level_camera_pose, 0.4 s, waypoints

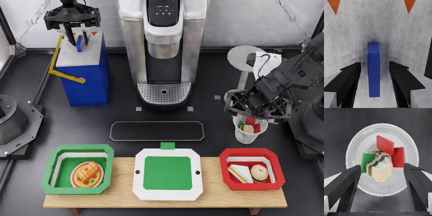R 238 555 482, 14 88 46, 97 -2 -25, 48. L -253 476 711, 2 100 1, 100 -2 7, 32. Camera 668, -1 74 68, 100 1 0
R560639371514588546597498475048 L437619428502600501600498507032

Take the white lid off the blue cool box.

R559638370513588546597499475048 L437620427502600499600498507032
